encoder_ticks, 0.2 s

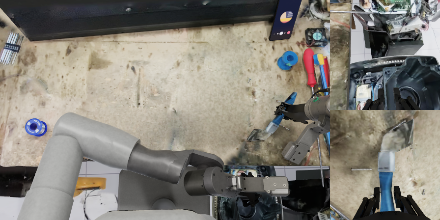R joints 101 88 -109 -113 -18 -40 62, 338 -353 65, 15 14 -98, 38 91 19, 24. L joints -62 -1 94 -108 -89 46 26, 121 -267 50, -13 -69 -71, -99 5 14, 16. Camera 163 -5 866, 23 0 -97, -1 -100 0
3194,3053,803,761,1846,1596,2757,24,1344,2035,3117,815,1034,2573,2347,16

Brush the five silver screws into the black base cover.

3194,3112,802,703,1844,1593,2779,0,1344,2035,3117,815,1034,2573,2347,0
